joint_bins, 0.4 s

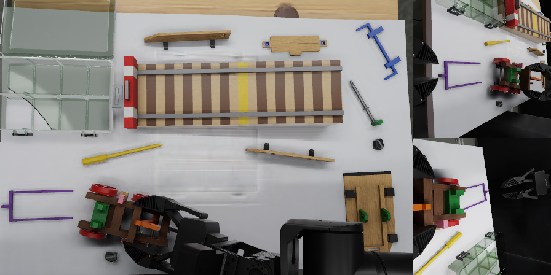R joints -36 -57 89 -142 -39 26 -11, 191 62 74, 21 83 -51, 97 -25 -1, 60. L joints -39 89 -93 -82 39 -53 -51, 225 350 48, 1 -83 -55, -100 3 -6, 19. Camera 295 -1 699, 7 -10 -99, -1 -100 9

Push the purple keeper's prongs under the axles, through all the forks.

128 128 128 128 128 128 128 53 131 124 124 129 134 131 128 49
